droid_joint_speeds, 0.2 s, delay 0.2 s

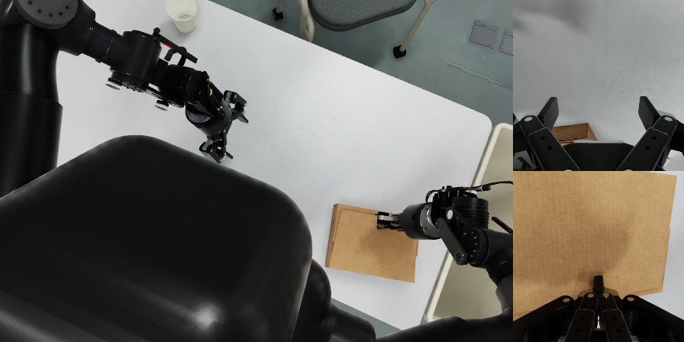R joints 53 -46 -11 71 -78 41 13, 249 -308 70, -15 29 -95, -25 92 32, 0. L joints -90 22 29 -100 104 -25 -7, 271 82 141, 2 -39 -92, 100 5 0, 87. Camera 89 -55 1047, 15 7 -99, 44 -90 0

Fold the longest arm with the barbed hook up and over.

[0.09, 0.04, -0.20, -0.04, 0.09, -0.10, 0.04, 1.00, 0.00, 0.00, 0.00, 0.00, 0.00, 0.00, 0.00, 0.00]
